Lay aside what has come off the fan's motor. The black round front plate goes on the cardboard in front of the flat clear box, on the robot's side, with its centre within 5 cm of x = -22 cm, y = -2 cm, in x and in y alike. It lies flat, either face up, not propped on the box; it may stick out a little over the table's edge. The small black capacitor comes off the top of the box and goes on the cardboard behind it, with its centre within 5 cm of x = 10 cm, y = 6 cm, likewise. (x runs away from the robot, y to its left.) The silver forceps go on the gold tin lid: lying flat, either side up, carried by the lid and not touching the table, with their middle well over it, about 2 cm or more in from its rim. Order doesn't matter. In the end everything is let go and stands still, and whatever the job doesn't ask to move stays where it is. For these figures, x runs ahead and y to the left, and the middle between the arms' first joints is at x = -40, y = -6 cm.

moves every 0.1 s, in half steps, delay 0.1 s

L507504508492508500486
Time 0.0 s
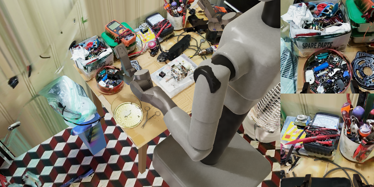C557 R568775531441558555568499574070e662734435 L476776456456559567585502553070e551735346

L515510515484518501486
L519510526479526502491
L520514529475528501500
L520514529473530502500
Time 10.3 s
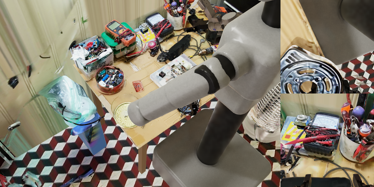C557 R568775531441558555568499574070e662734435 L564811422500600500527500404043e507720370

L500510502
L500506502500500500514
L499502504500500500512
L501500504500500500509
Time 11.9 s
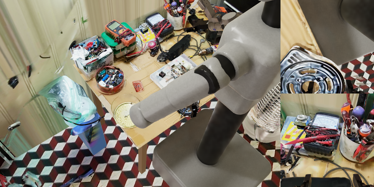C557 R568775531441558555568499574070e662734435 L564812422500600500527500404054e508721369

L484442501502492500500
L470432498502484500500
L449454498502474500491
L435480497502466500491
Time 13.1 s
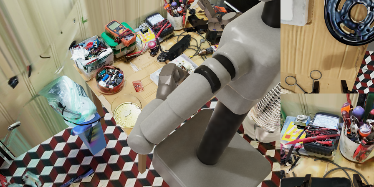C557 R568775531441558555568499574070e662734435 L531802418500600501576500435036e507716343

L453506490498476502500
L467506491498484498500
L471504494500492498500
L472502496500494500500
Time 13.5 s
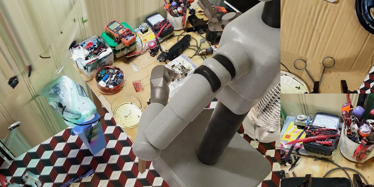C557 R568775531441558555568499574070e662734435 L522803416500600500585500447036e510717339

L478502497
L482502498
L484502497500496500500
L484500497
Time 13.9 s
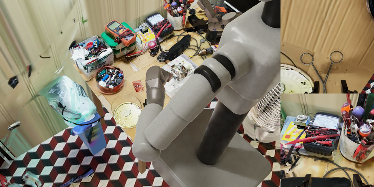C557 R568775531441558555568499574070e662734435 L518804415500600500586500449036e510716338

L484502497
L484502497500498500500
L492500498
hold
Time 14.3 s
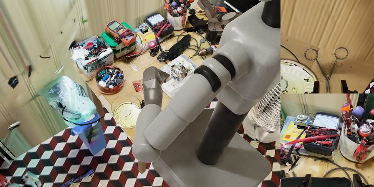C557 R568775531441558555568499574070e662734435 L515804415500600500587499451036e510715337

hold
hold
L500506498502494500500
L499510496502488500500
L502510492498488500500
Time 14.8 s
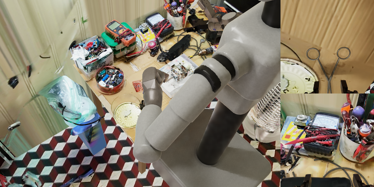C557 R568775531441558555568499574070e662734435 L514805414500600501588500453036e510716337

L501510494498488500500
L501512496500488500500
L501510494500490500500
L503510495500488500500e530518492
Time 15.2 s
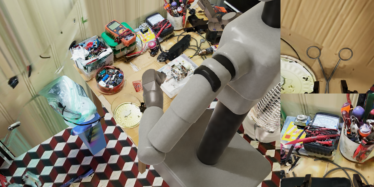C557 R568775531441558555568499574070e662734435 L514807413500600500592500460036e514718336

L501512496500486500500e536522493
L505512495500490498500
L503512496500492498500
L500514498500492500500
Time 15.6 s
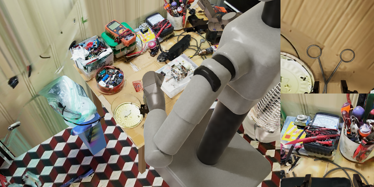C557 R568775531441558555568499574070e662734435 L514809413500600500594500467036e519721335

L502510498
L502510498
L500514500e522514503
L500512500e524514501
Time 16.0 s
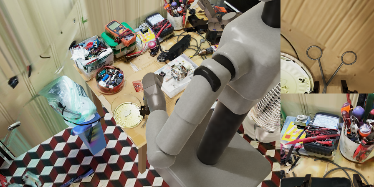C557 R568775531441558555568499574070e662734435 L514811412499600500595501470036e521722335

L506508499
L502504500
L502504500
L502504500
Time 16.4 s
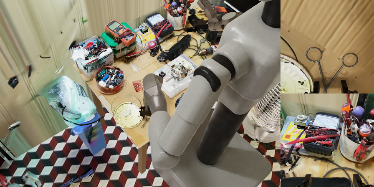C557 R568775531441558555568499574070e662734435 L514812412500600500595500470036e524724335

L500504500
L500504500
L500506500e518510502
L500506500e520510502
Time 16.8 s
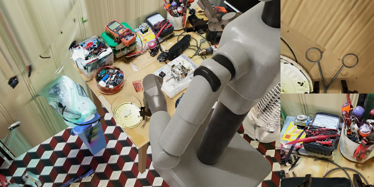C557 R568775531441558555568499574070e662734435 L514813412499600500595501469036e524724335

L504506499
L500500500
hold
hold
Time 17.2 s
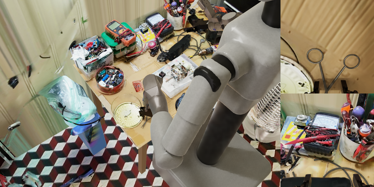C557 R568775531441558555568499574070e662734435 L514813413500600501595500470036e526725335

hold
L495500503500516500486
L493500505500534500486
L491502502500530502478
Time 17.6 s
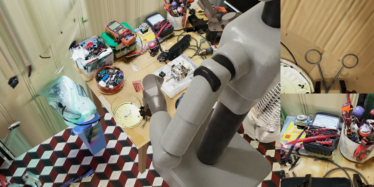C557 R568775531441558555568499574070e662734435 L514813413500600501593500462028e524724336

L494502501500520502485
L498502502500510500487
L498500502500504500490
L500500500500502500491
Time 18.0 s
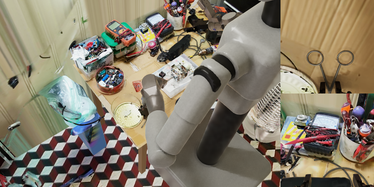C557 R568775531441558555568499574070e662734435 L513813413500600500587500451016e521722336

L500500500500500500491
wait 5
L500486500
L500470500
L480454506
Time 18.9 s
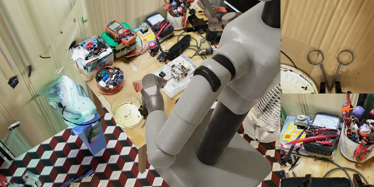C557 R568775531441558555568499574070e662734435 L513812413500600500587500451016e520722336

L461444510
L438462513
L427484517
L447496509e465480511
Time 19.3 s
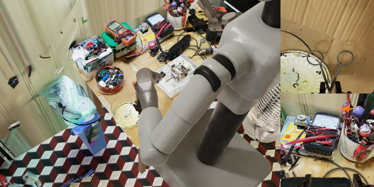C557 R568775531441558555568499574070e662734435 L505804414500600500587500451016e514718336

L447498507e463478511
L441500506
L443500508
L464510507
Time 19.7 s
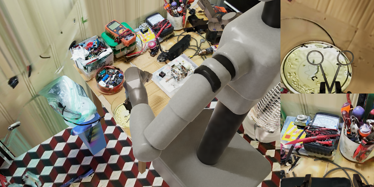C557 R568775531441558555568499574070e662734435 L495805416500600500587500451016e509715338

L476520505
L487522503e488494510
L491518504e486492509
L486514499
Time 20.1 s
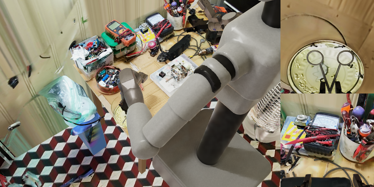C557 R568775531441558555568499574070e662734435 L491808417500600501587500451016e508715341

L489512502
L493512505
L497510504
L500508502
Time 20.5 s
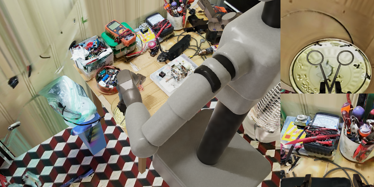C557 R568775531441558555568499574070e662734435 L488811416500600500587500451016e507715342

L502504502502502500514e492492500
Le490490500
L498496500500502502515
L500494502500500500506
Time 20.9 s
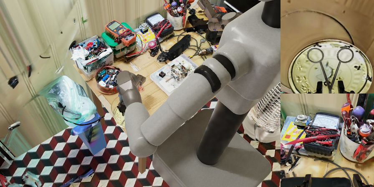C557 R568775531441558555568499574070e662734435 L488812416500600501587501451028e506715342

L501494504
L499496504
hold
hold
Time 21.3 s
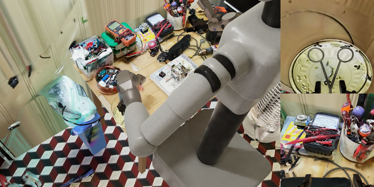C557 R568775531441558555568499574070e662734435 L488811417500600501587501451032e505714342

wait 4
L500480500
L500460500
L512434519504504499500
L523416536507508495500
L534440552509512494507
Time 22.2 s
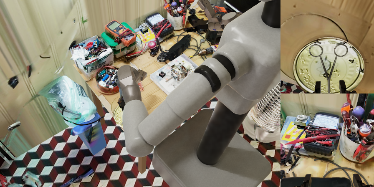C557 R568775531441558555568499574070e662734435 L491802418501600501586500450032e503711341

L536474561509510496507e484496529
L544492560508510493500e486504536
L540494562507510495500
L540498562507510495500
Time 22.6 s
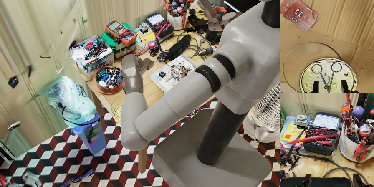C557 R568775531441558555568499574070e662734435 L498795430505600507583500444038e500710346

L544500560507510495500
L543500560508510493500
L544500560508510493500e497508544
L543500560507510495500e495504544
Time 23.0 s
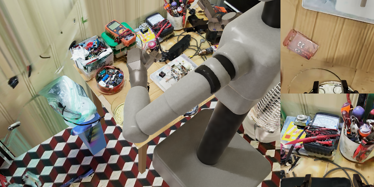C557 R568775531441558555568499574070e662734435 L507795442510599512579500438038e501714354

L539500559507510495500
L543500560508510493500
L543500560508510493500
L542500562507508495500
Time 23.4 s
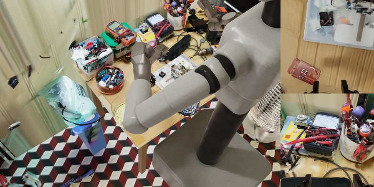C557 R568775531441558555568499574070e662734435 L516795454515597516574500433038e502716363

L540500562507508495500
L539500557507508495500e504502548
L523502536504504499500e497494532
L517502528
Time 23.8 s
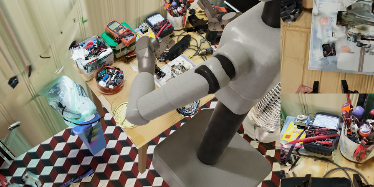C557 R568775531441558555568499574070e662734435 L524795465519596520571501429038e504718371

L519502526
L520500529
L513500523
L510502519
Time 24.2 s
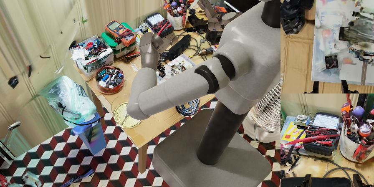C557 R568775531441558555568499574070e662734435 L528795470519596521570501429038e505718376

L509502514
L508502512
L507502514
L505502513
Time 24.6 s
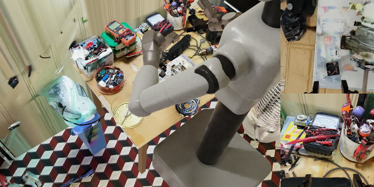C557 R568775531441558555568499574070e662734435 L530795473519596521570501429038e506719380

L506502511e497492516
L503502507e496492511
hold
hold
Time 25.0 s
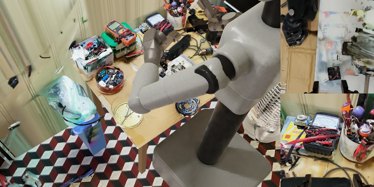C557 R568775531441558555568499574070e662734435 L531794475519596521570501429038e506718382

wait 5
L503504496498498502500
L503510495493496505500
L505510495495496505500
L507508495495494503500
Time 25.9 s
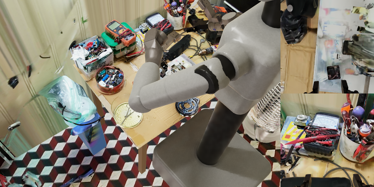C557 R568775531441558555568499574070e662734435 L531796475516597518572501430038e507718383

L508510493495494505500
L509512494495496503500
L508514493493496503500
L503516495493494505500
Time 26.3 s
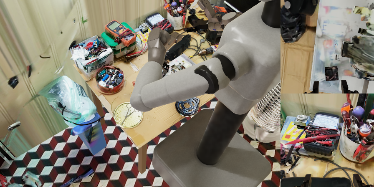C557 R568775531441558555568499574070e662734435 L532798474513598516575501433038e508719385

L505510497495494505500
L504510499497496504500
L504514501497498504500
L502514498
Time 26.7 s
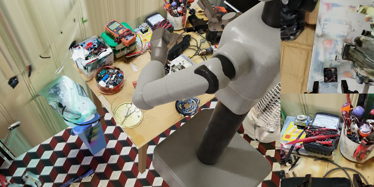C557 R568775531441558555568499574070e662734435 L532800473509599513577501436038e510720387

L504514499
L502516498
L504514499
L504512501
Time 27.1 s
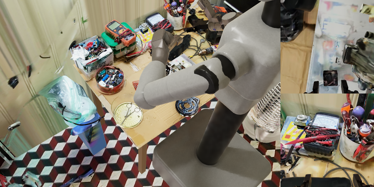C557 R568775531441558555568499574070e662734435 L532803473508599512577502436038e511720388

L504512501
L502514500
L502514500e517512497
L502508500498498498474e515512499
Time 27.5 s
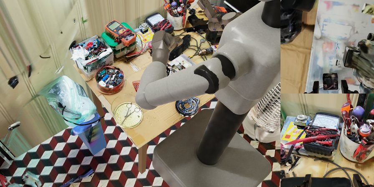C557 R568775531441558555568499574070e662734435 L532805474507599512577502436038e513721388

L509504498499498496474
L502502498500500500483
L502502498500500500489
L502500498500500500489
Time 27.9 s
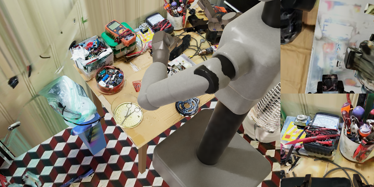C557 R568775531441558555568499574070e662734435 L533806474508599512577501437025e514722388

L502500498500500500489
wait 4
L496486499
L492472498
L464466507
L442466514
L452478512
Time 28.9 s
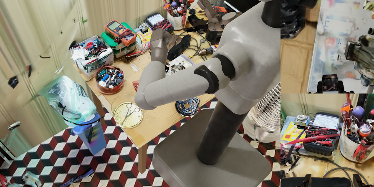C557 R568775531441558555568499574070e662734435 L529801473509599511577500437025e511720388

L448492514
L439500516
L444500513
L444498513
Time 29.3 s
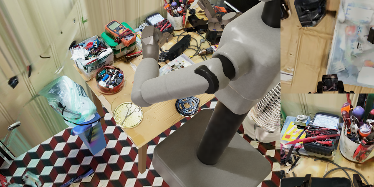C557 R568775531441558555568499574070e662734435 L519800476508599511577501437025e508717389

L436502515
L444498515
L450504514
L452510516e491478523
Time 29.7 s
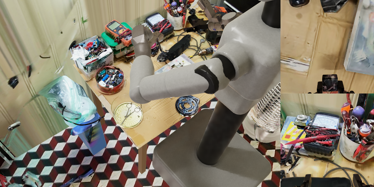C557 R568775531441558555568499574070e662734435 L509801478508599511577501437025e507715391

L450510512e491478523
L466518507
L487526505
L493528503
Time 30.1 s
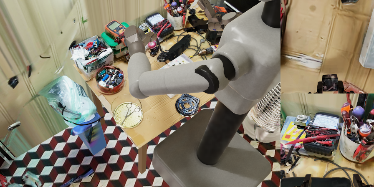C557 R568775531441558555568499574070e662734435 L502804480508599512577501437025e506712395

L496524501
L496518501
L498514502
L498514502
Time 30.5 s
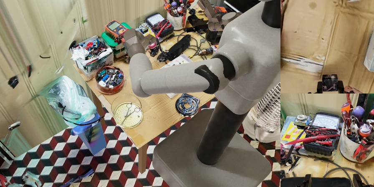C557 R568775531441558555568499574070e662734435 L501809480508599511577501437025e508713397

L498510502
L500506502
L500506502
L500502502500500498514
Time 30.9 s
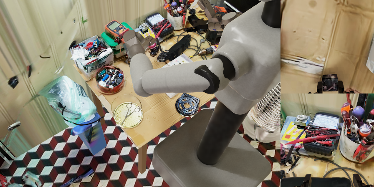C557 R568775531441558555568499574070e662734435 L501811480508599511577501437025e509713398

L500498502500500498509
L500496502500500500518
L499492504500500500512
L499494504500500500508
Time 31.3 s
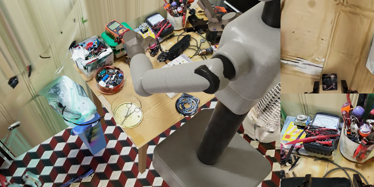C557 R568775531441558555568499574070e662734435 L501811480509599511577500437040e509714398

L497494504
L498496502
L498496502
L496498501
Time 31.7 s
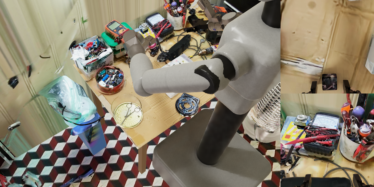C557 R568775531441558555568499574070e662734435 L501810480509599511577500437045e509713398

L498498502
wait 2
L498484500
L496468497
L493438496
L491420494
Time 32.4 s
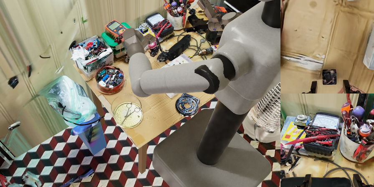C557 R568775531441558555568499574070e662734435 L501806479509599511578500437045e507712396

L491418496
L493424496
L494456499
L496484501e487486495
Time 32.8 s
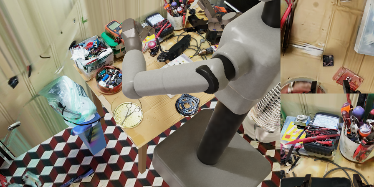C557 R568775531441558555568499574070e662734435 L499790478509599511578501437045e500708391

hold
hold
hold
hold
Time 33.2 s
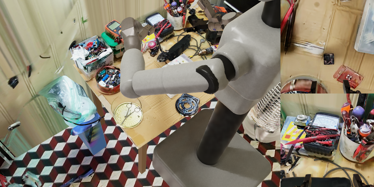C557 R568775531441558555568499574070e662734435 L499790478509599511577500437045e499706391

hold
hold
hold
hold
